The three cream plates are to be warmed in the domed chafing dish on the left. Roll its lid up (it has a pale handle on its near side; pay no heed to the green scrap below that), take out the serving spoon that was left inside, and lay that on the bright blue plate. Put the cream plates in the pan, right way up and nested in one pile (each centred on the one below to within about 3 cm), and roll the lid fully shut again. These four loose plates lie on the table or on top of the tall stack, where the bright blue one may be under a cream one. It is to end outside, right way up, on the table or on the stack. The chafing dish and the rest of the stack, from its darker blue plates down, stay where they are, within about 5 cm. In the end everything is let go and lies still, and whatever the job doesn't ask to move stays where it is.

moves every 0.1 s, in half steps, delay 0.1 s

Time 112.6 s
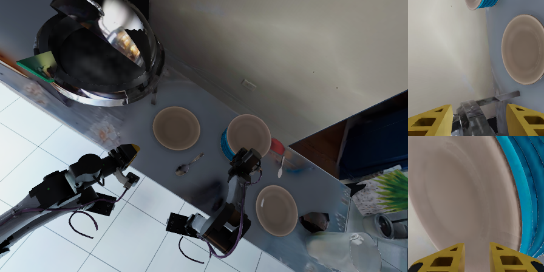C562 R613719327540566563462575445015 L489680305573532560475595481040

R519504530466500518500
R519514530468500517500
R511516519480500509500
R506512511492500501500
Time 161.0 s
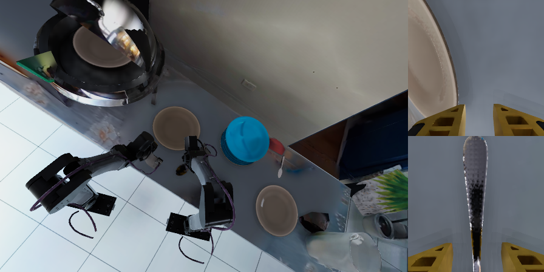C562 R555749316523596518565499424035 L504742330546578543445563445019

L514452542520490485500
L513456538518490485500
L513462531515492488500
L510468524513496489500
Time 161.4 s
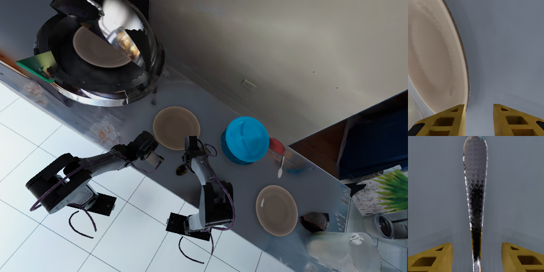C562 R555749316523596518565499424035 L505740333547574548449567446019

L508474516510498492500
L508480510507500496500
L504486505
L503490503
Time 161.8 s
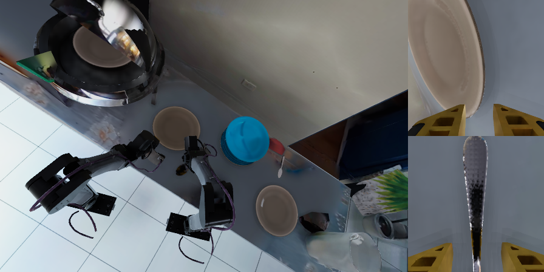C562 R555749316523596518565499424035 L506737335548570552452571449019

L503492501
L503494501
L503496501
hold
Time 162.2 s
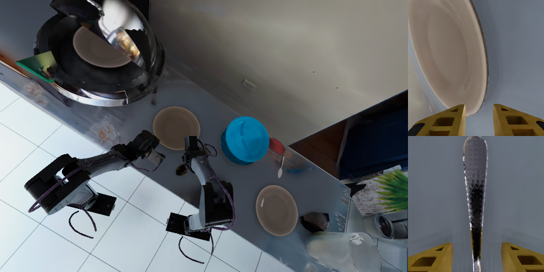C562 R555749316523596518565499424035 L506736335549570553452572449019

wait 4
L499504498
hold
hold
R500504500 L502518499498502501522
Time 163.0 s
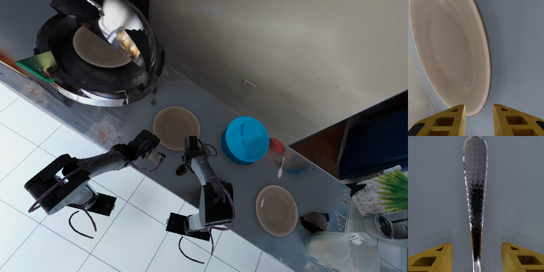C562 R555749316523596518565499424035 L506736335549569553453572450019

R500508500 L507532502498502501522
R500512500 L511546502498502501511
R500514500 L513558502496504501500
R499514498 L515554506
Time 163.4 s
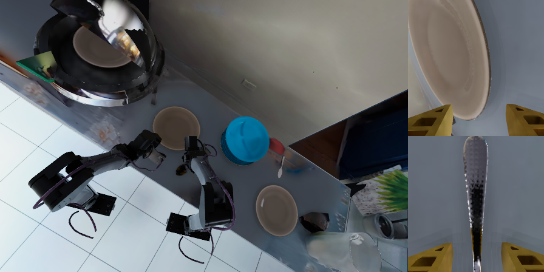C562 R555749316523596518565499424035 L507739337549570552452572449040

R499516498 L516544509
R501514497 L520536514
R501514497 L525528519
R502512499 L529518524
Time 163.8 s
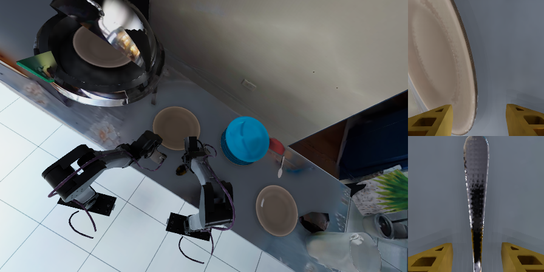C562 R555750316523595519565500424035 L509744338548571551451570448040

R501512497 L529514524
R501512497 L525514519
R501512497 L520516514
R501512497 L516518509
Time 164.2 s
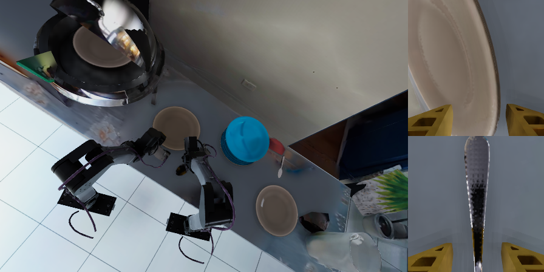C562 R555750316523595519565500424035 L513744342549570553452572449040

R501510497 L516520509
R501508497 L516520509
R501508497 L515520507
R501508497 L512518504
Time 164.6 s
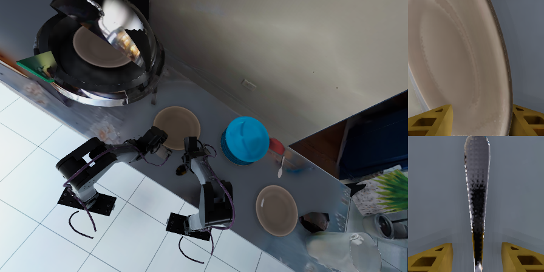C562 R555750316523595519565500424035 L515744344549570553452572449040

R501508497 L506518500
R501508497 L504518499
R501508497 L503518497
R501508497 L505518496
R501508497 L505518496
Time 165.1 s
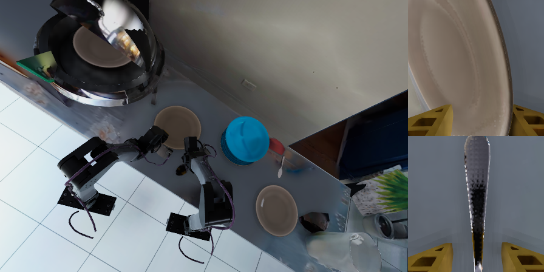C562 R555750316523595519565500424035 L515745345549570553452572449040

R501508497 L503516497
R501508497 L503510497
R501508497 L503504497
R501508497 L503502497
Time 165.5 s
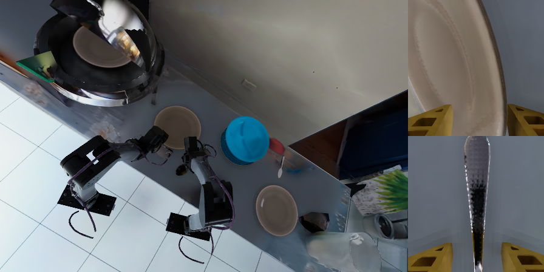C562 R555750316523595519565500424035 L516746345549570552452571449040

R501508497
R501508497
R501508497
R501508497
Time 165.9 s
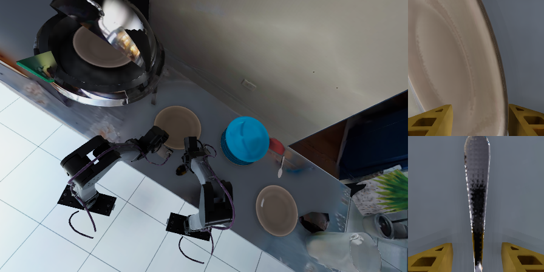C562 R555750316523595519565500424035 L516746345550570551452571449040

R501508497
R501508497 L497502499
R501508497
R501508497
R501508497
R501508497
R501508497
R501508497
R501508497
R501508497
R501508497
R501502497498500501464 L499502498501500502460
R501498497498500501464 L499502498500500500460
R501498496496500499485 L498502501500500500483
R501498496496500501492 L487520487492500509490
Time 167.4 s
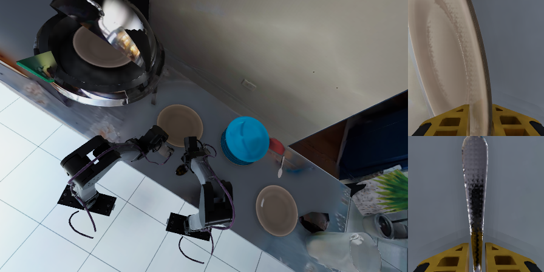C562 R555750317523595519565500424008 L518743347553565555456576453010

R501498497498500501492 L483526482491500511491
R500498500498500501492 L483526482489500512491
R504470499 L484514484500500500491
R509444497 L485502486511500490491
R523420494 L485494486518500483491
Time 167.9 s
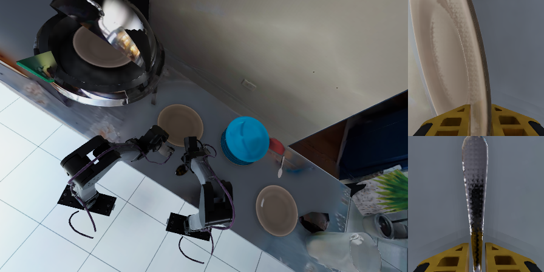C562 R555750316523596518565499424008 L518743347554564556456577454010

R535398496 L488484489521500482492
R545388495 L494472496523500480492
R533416491 L497474499518498483493
R531424487 L494468496516498484494
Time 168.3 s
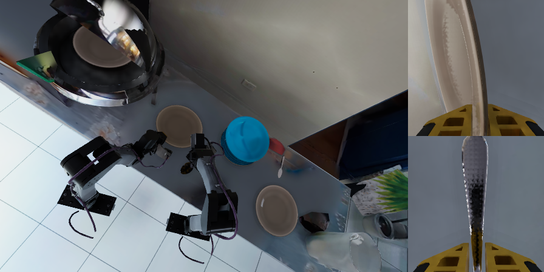C562 R560738317524595519564500423008 L517741346559554561463584461006

R535422484 L491462492516498484500
R546406486 L489452491518498483500
R533416493 L494452496516498484500
R546410499504494501492 L494426496519498483496
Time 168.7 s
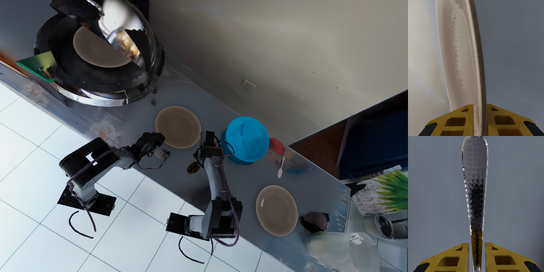C562 R567728316524595518564499423008 L515740343560550562466587464005

R564406501503494501492 L494400494523498480497
R581408514504494501492 L491384492524498477497
R582420523506492498492 L496376499525498474497
R570442525503488497492 L504362507530498471497
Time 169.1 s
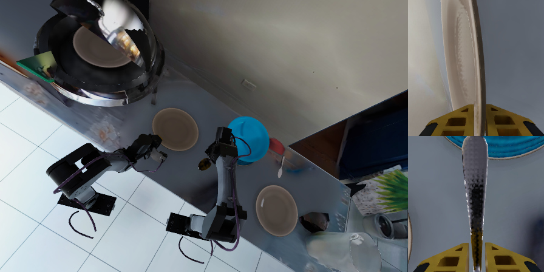C562 R580716319526594522563501422008 L511737339559552562464586463004

R541470515498486501492 L512372515531498468497
R545478525500488500492 L515386518531498468497
R552478533504488499492 L518402521530498471497
R569474548508490497492 L518408521528498471497
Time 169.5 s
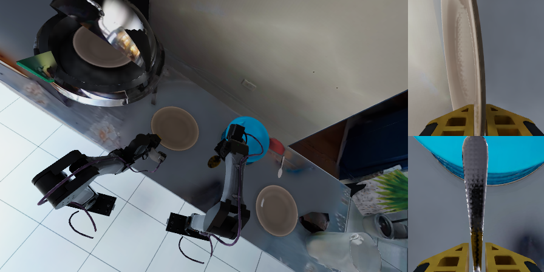C562 R587714321525595521566499425008 L510733338560550562465587464004

R554474539508492499492 L520404523528498471497
R554474547510490499492 L521402524530498471497
R557472554513490495492 L521404524530498471497
R571472564515490495492 L520410523528498471497
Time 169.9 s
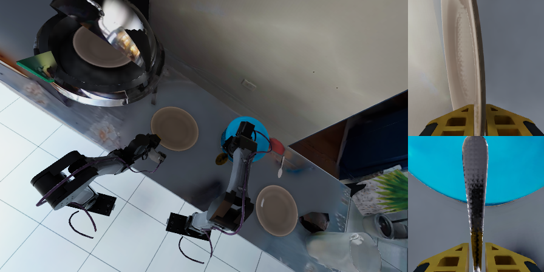C562 R595713325525594521567499426008 L510731338561549563466587465004

R557476550513492495492 L518422521525498474497
R559474554515492495492 L517436519520498478497
R563472559515490495492 L514448516517498481497
R577470569517490494492 L511456513514498485497
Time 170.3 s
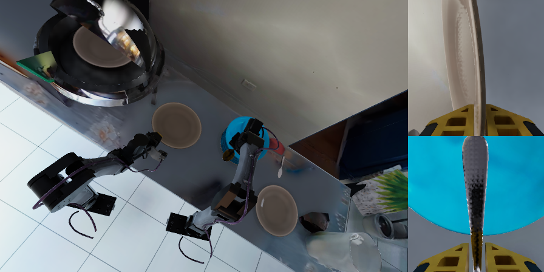C562 R605713332526594524569499428008 L511726340563541566471591471004

R582482567517492494492 L510464511513498487497
R574490561515492495492 L507472508509500490497
R561494555513492495492 L506480506506500494497
R546490548513492495492 L503490503
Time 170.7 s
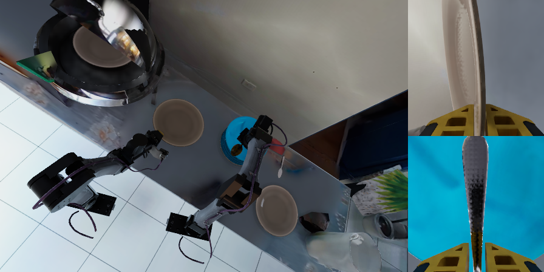C562 R617715339527593526571500429008 L513722341565535568476594475004

R538492542513494495492 L501496502
R532494538514496497492
R531494536514496497492
R531494534514498497492
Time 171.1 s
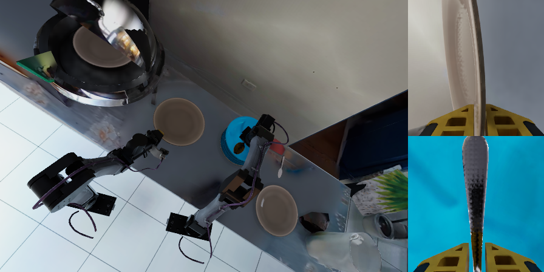C562 R619717342526593527572500430008 L513721341565534568477594475004

R528492533513498495492
R528488533513498495492
R526488533513498495492
R527488531513498495492
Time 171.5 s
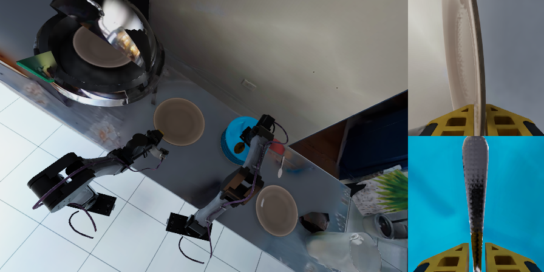C562 R622720344526593527572500431008 L513721341565534568477594475004

R526486527513498495492
R524482526511498496492
R519480525511498496492
R517478524511498496492
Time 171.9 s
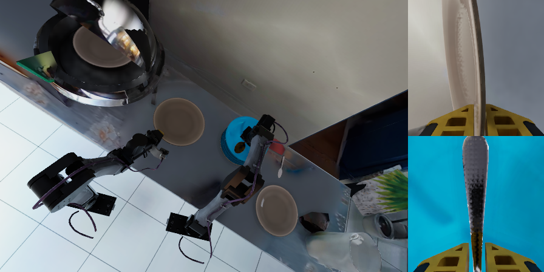C562 R623721345526592528572500431008 L513721341565534568477594475004

R515480518512498498492
R515480518512498498492
R515480518512498498492
R514482516509500497492
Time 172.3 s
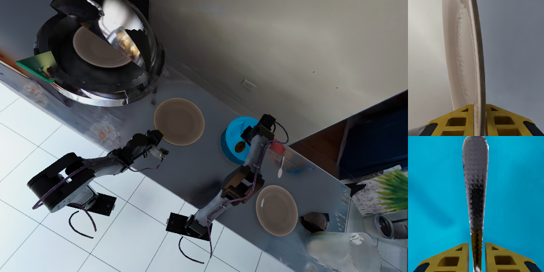C562 R623720346526592529572501431008 L513721341565534568477594476004

R509486514508500497492
R505494509
hold
hold
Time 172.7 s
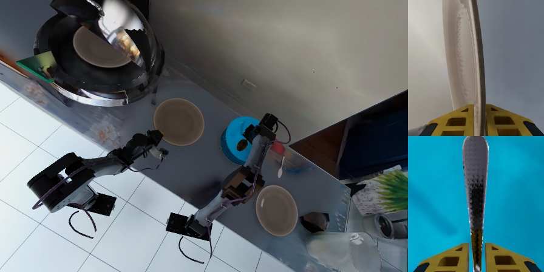C562 R625718347528590532572503431008 L513721341565534568476594475004

hold
hold
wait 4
R500508500 L487476487
R500514500 L473452476
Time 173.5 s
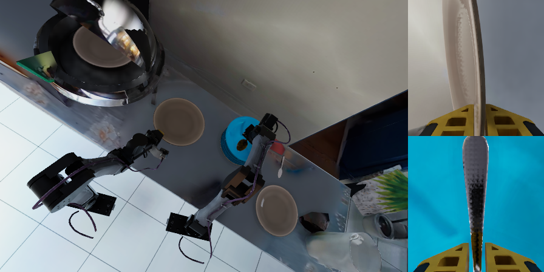C562 R625718348527591532572503431008 L513721341565534568476594475004

R501522502 L462434464
R500524500 L469458471
R497534497 L466482467492498507497
R496542495 L464498464486498513497
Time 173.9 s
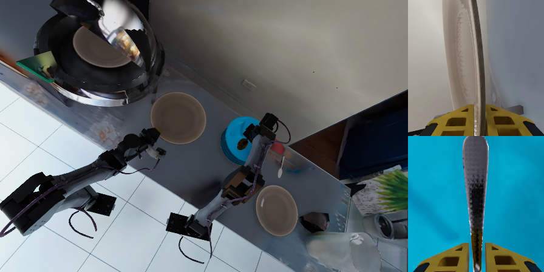C562 R626718349529589535572503431008 L508705337567526570482597481004

R496548493495500504492 L456484458486498513497
R496542493495500504492 L466480469490498508497
R496540493 L467474473492498507497
R496540495 L467476471491498510497
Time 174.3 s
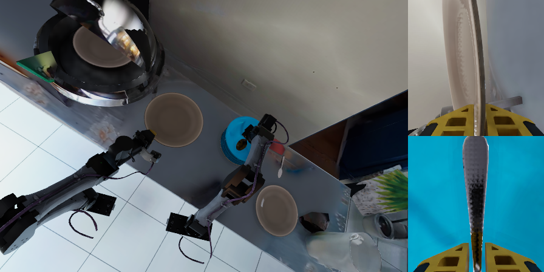C562 R626721349529589534572503431008 L503697331567528569481596480004

R496544495 L458472464489498510497
R496542493495500504492 L467478473490498508497
R493536492495500504492 L467476473492498507497
R492528490 L464480474489496510497
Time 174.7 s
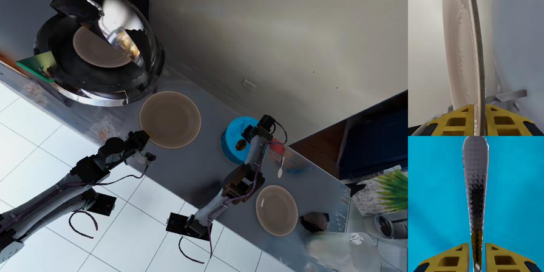C562 R627724350529589534572503431008 L498689326567527569481596480004

R492524490 L457472466489496510497
R492524490 L464476476490496508497
R492524490494500502492 L461474480492494507497
R492518490 L456478481491492510497
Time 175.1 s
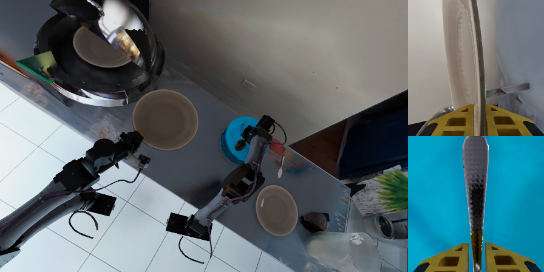C562 R626725350528590534572503431008 L493680321566528570481596480004

R496510493 L448472478489490510497
R494510494 L461480484490492508497
R494508494 L453484497492484507497
R494508494 L440496510490476508497
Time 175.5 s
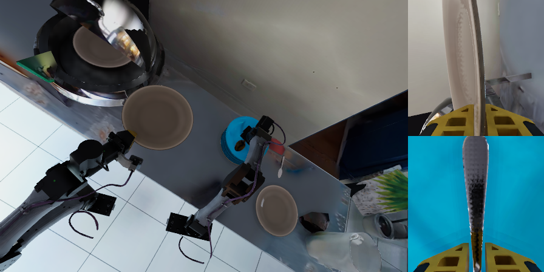C562 R626726349528590534572503431008 L485671317563527573482596479004

R494508494 L431496515488472508497
R494508494 L424496526490466508497
R494508494 L424498530491464505497
R494508494 L438506530493470504497
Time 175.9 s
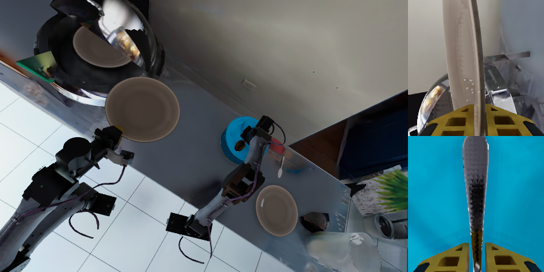C562 R626726349528590534572503431008 L472667321547530583485595474004

R494508494 L436508530493468504497
R494508494 L435508533493468504497
R494508494 L441508531492472503497
R494508494 L438506534494470502497
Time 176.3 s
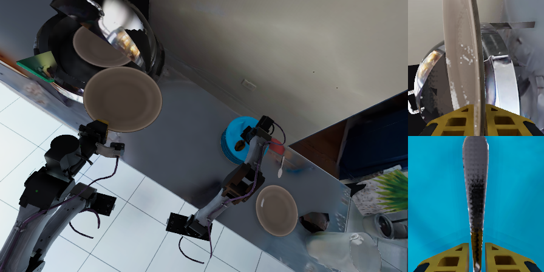C562 R626726349528590534572503431008 L461666324531530590490595472004

R494508494 L437508539494472502497
R494508494 L449510537492478503497
R494508494 L448510545492476503497
R494508494 L448506552494476502497
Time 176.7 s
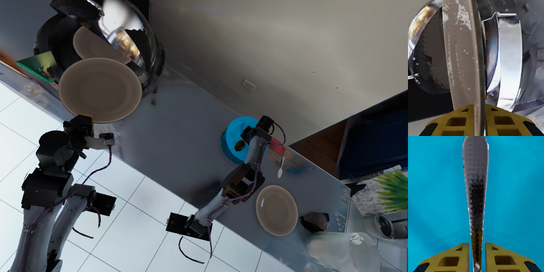C562 R626726349528590534572503431008 L448666328511531594497595469004

R494508494 L450504551496478501497
R494508494 L455500571499480503497
R494508494 L466496586501486502497
R494508494 L472492603503490501497
